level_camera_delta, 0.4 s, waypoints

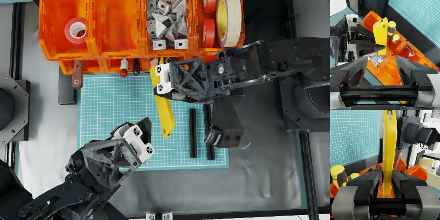R -7 514 128, -71 70 -5, -70 -71 -7, 12. L -54 449 45, 45 68 58, -70 67 -24, 48. Camera 810, -1 98 18, 100 1 0

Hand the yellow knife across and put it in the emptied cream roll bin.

R474485501494501509488 L500499499500500500499
